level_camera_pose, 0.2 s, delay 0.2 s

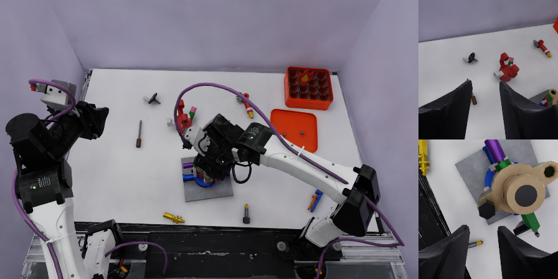R 15 774 357, -48 86 17, 33 0 94, 32. L -273 564 423, 30 12 95, 95 -9 -29, 32. Camera 965, 0 86 51, 100 0 0
R504693339452586517533500594032 L432641356530512595595491471032

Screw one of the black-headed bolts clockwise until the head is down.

R504694339453587517534500594031 L432641356530512595595491471031
